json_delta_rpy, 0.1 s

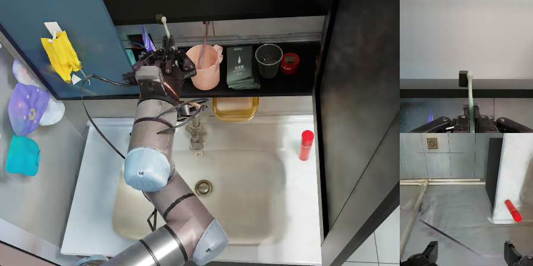R 371 -367 427, 50 0 -87, 2 100 1, 88. L 549 180 564, 100 -1 -7, -1 -100 -1, 7. Camera -1 -8 1181, 47 15 -87, 7 -99 -13

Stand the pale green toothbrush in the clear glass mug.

{"left": {"position": {"x": 2.1, "y": 1.7, "z": -2.1}, "rotation": {"roll": 0.4, "pitch": -2.3, "yaw": -0.1}, "grip": 0.00}}
